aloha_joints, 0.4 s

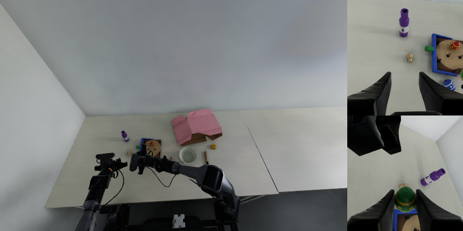R joints 66 116 -81 43 0 -78, 269 218 180, 40 75 -52, 86 -11 49, 30. L joints 1 48 -26 6 26 -8, 248 325 190, 70 7 -71, 10 -100 0, 40. Camera -76 10 987, 64 -4 -77, -4 -100 2
[0.020, 0.846, -0.446, 0.103, 0.454, -0.139, 0.40, 1.147, 2.018, -1.410, 0.759, 0.001, -1.363, 0.30]

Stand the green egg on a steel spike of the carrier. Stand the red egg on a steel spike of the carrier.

[0.020, 0.846, -0.446, 0.103, 0.454, -0.139, 0.40, 1.130, 2.104, -1.447, 0.595, -0.205, -0.862, 0.25]
